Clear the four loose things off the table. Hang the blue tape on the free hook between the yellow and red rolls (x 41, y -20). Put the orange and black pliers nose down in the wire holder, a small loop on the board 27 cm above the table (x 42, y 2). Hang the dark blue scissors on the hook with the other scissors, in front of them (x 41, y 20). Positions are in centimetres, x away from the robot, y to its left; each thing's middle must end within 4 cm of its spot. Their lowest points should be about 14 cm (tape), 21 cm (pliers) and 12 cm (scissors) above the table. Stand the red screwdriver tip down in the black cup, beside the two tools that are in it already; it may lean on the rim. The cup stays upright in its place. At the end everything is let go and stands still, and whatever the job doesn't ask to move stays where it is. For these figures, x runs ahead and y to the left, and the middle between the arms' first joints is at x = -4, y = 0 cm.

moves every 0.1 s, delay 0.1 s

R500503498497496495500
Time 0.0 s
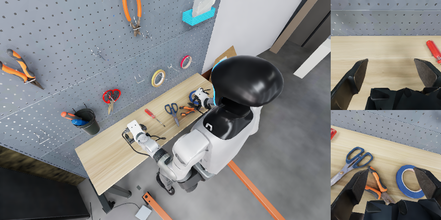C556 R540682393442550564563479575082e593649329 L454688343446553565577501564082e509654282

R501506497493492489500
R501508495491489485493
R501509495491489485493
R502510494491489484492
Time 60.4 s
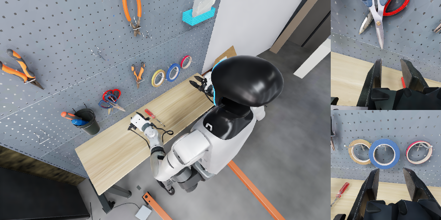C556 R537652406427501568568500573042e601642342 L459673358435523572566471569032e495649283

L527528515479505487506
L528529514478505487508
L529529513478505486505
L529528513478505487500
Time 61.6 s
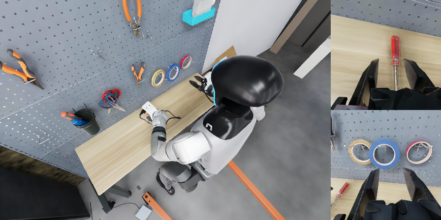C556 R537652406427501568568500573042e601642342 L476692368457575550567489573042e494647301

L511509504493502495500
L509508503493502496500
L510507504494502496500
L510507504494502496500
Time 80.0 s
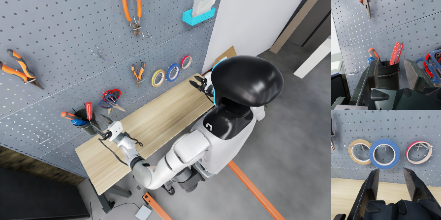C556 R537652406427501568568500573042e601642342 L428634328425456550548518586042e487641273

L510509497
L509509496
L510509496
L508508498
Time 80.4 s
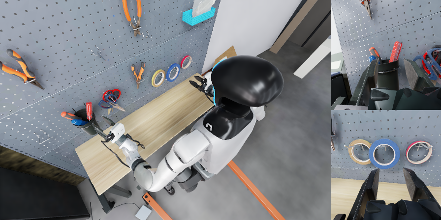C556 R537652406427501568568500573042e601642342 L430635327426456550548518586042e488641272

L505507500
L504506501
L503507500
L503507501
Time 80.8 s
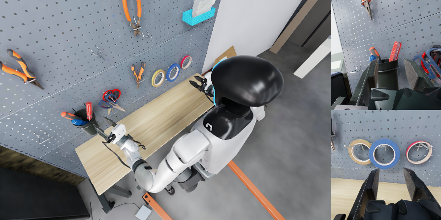C556 R537652406427501568568500573042e601642342 L431635326426456550548518586042e489641271

L503507500
L503507500
L503507501
L503507501
L503507500
L503507500
L503507500
L503507500
L503507500
L502505500
L501503501
L501502501
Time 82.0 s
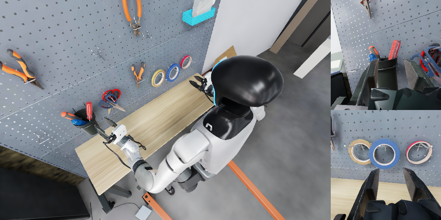C556 R537652406427501568568500573042e601642342 L431636326426457551548518586042e489641271

L501502500
L501502500
L501502500
L501502500
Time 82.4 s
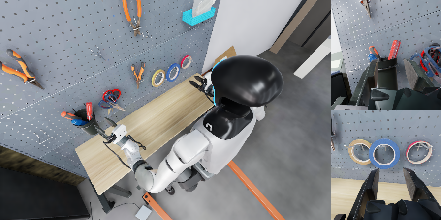C556 R537652406427501568568500573042e601642342 L431636326426457551549518586042e489641271

L501502500
L501502500
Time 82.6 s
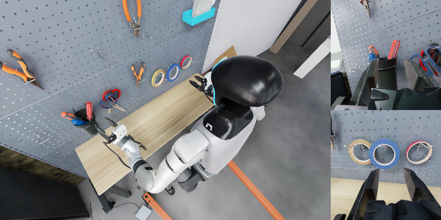C556 R537652406427501568568500573042e601642342 L431636326426457552549518585042e489641271

done
